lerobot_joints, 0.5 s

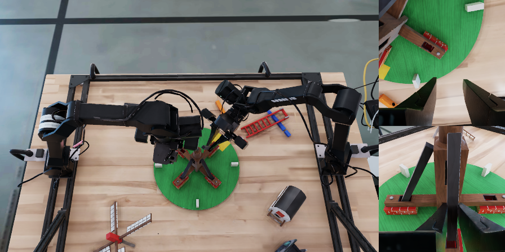R joints -27 111 62 -10 -60 -55, 55 -42 89, -64 63 -43, 70 71 0, 9. L joints 3 109 97 -74 -12 103, 54 88 149, 21 -5 -98, 18 98 -2, 24. Camera -297 26 1022, 41 0 -91, -1 -100 -1
{"right_j1.pos": -27.5, "right_j2.pos": 111.1, "right_j3.pos": 61.8, "right_j4.pos": -10.2, "right_j5.pos": -59.6, "right_j6.pos": -55.1, "right_grip.pos": 12, "left_j1.pos": 3.0, "left_j2.pos": 109.3, "left_j3.pos": 97.3, "left_j4.pos": -73.5, "left_j5.pos": -12.0, "left_j6.pos": 102.9, "left_grip.pos": 30}

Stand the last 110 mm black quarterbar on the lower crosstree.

{"right_j1.pos": -27.4, "right_j2.pos": 111.1, "right_j3.pos": 61.9, "right_j4.pos": -10.2, "right_j5.pos": -59.6, "right_j6.pos": -55.1, "right_grip.pos": 0, "left_j1.pos": 17.5, "left_j2.pos": 108.2, "left_j3.pos": 92.9, "left_j4.pos": -75.3, "left_j5.pos": -11.1, "left_j6.pos": 82.3, "left_grip.pos": 40}
